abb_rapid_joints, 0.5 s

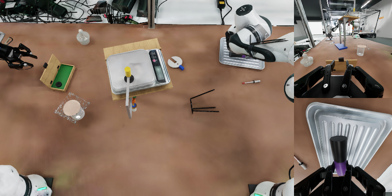R joints -5 59 16 -66 -43 115 -62, 754 -548 32, 0 -42 -91, 100 -3 1, 40. L joints 13 66 29 -61 -74 57 144, 604 610 138, -18 -95 -26, -98 19 -2, 45. Camera 3 0 1023, 42 2 -91, 3 -100 -1
T_ROB_R: MoveAbsJ [-4.5,58.8,15.5,-66.1,-43.0,115.1,-61.9], vmax, fine, tool0;
T_ROB_R: g_MoveTo 40.4;
T_ROB_L: MoveAbsJ [13.3,65.7,28.9,-60.8,-73.5,57.3,144.3], vmax, fine, tool0;
T_ROB_L: g_MoveTo 45.0;

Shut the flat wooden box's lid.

T_ROB_R: MoveAbsJ [-4.6,59.5,15.4,-65.9,-43.2,115.9,-62.1], vmax, fine, tool0;
T_ROB_R: g_MoveTo 0.0;
T_ROB_L: MoveAbsJ [13.4,66.4,28.9,-60.2,-73.8,57.4,143.1], vmax, fine, tool0;
T_ROB_L: g_MoveTo 44.5;
